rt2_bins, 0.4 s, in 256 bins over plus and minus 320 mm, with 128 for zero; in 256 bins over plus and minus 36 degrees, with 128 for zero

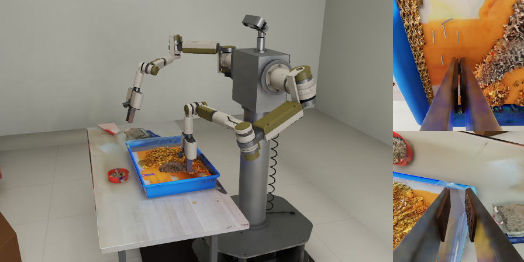R 604 -334 223, 28 3 -96, 15 -99 1, 18. L 408 101 87, 0 0 -100, -8 -100 0, 1. Camera 940 1678 890, -32 -88 -34, -94 34 0

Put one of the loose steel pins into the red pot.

0 128 128 128 128 128 128 199 128 128 130 127 128 128 255
